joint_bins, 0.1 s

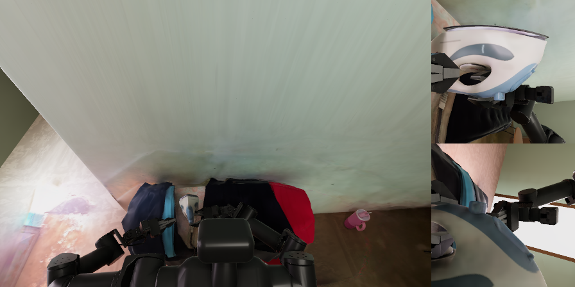R joints -26 -22 60 -86 -16 -11 47, 315 146 101, -17 97 -18, 96 21 21, 37. L joints 10 81 -44 -100 36 -45 -19, 307 241 112, 44 -87 -22, -90 -40 -19, 0. Camera -64 31 1183, 64 -1 -77, 0 -100 1

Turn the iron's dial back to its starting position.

128 128 128 128 128 128 128 0 129 128 128 130 130 125 126 0
